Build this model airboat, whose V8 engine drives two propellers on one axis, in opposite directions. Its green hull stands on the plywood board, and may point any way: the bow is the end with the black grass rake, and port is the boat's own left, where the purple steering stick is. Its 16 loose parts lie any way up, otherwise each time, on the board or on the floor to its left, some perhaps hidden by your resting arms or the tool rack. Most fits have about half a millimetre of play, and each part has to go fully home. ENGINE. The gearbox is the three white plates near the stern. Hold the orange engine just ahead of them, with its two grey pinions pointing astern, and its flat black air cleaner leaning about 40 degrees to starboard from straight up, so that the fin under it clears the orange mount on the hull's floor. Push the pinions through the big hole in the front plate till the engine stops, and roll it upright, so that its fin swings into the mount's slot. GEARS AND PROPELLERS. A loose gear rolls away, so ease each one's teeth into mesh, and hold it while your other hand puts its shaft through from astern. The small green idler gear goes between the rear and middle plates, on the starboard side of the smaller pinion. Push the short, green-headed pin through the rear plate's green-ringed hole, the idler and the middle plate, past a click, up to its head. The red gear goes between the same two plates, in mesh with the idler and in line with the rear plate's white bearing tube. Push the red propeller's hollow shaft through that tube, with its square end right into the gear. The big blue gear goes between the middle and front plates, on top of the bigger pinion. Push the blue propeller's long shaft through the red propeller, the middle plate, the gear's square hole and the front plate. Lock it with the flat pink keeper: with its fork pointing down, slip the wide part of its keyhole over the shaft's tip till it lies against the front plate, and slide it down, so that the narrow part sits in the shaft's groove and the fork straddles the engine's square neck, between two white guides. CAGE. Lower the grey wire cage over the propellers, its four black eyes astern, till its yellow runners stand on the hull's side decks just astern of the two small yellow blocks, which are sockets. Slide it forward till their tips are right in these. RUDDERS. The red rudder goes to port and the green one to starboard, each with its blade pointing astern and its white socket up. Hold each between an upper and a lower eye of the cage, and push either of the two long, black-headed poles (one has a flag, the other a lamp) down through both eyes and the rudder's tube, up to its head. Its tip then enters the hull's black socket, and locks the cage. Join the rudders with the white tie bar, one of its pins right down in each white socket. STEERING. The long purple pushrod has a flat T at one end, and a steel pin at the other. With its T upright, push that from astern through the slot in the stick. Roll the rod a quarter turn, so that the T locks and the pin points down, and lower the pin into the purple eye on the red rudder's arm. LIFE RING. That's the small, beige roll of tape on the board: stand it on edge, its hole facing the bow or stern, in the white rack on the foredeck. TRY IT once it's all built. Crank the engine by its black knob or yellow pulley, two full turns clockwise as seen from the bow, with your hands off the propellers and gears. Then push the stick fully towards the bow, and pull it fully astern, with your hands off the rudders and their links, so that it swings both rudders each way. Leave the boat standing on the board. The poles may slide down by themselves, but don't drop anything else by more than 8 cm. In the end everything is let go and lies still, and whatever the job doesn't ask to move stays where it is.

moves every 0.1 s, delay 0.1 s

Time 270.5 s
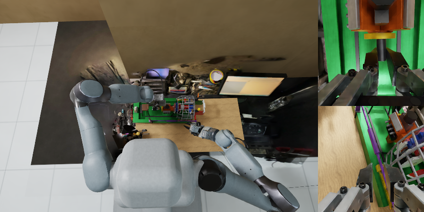C573 R538794306436566539524469592016e622705204 L495808339527596500499500400012e414672317

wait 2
L500500501500500501518
L500500501500500501518
L501501500500500500514
L500501498
L500501498
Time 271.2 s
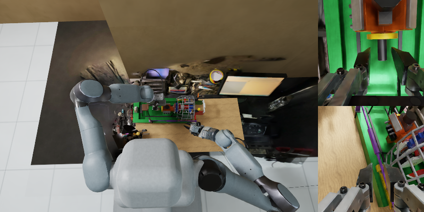C573 R538794306436566539524469592016e622705204 L495807340526596500499500400029e414672317

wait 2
L498491499
L496480499
L490461495500500496500
L485449489500500492500
L475448475501500488500
